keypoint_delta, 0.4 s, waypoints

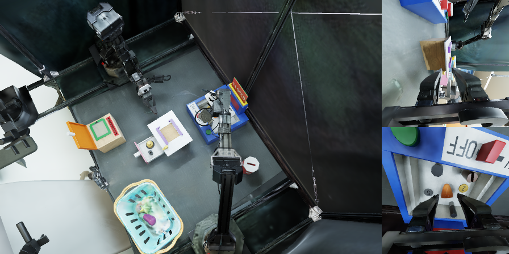R 135 1146 435, -1 100 2, -68 -2 73, 46. L -156 1092 414, 55 21 -81, 12 -98 -17, 25. Camera 1193, 0 95 30, 100 0 0

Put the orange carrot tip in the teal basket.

R499504498496499502505501493 L500500500500496499499505500
